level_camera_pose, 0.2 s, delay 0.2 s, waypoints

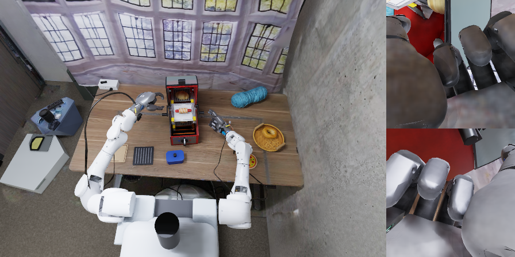R 131 1174 827, -78 -26 57, 3 -93 -38, 51, tips -50 -135 238, -48 -199 239, -15 -137 142, 7 -135 145, 23 -142 130. L -156 1040 796, 57 77 28, -9 -29 95, 39, tips -39 140 232, -38 188 232, -12 139 145, 10 140 147, 28 145 133. Camera 1350, 2 86 52, 100 -2 0
R533793457422474557503407462051t500500500i500500500m500500500r500500500l500500500 L461760449557577528491471595039t500500500i500500500m500500500r500500500l500500500

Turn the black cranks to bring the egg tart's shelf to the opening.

R533793457422474557503407462050 L459764449568566533487467593042
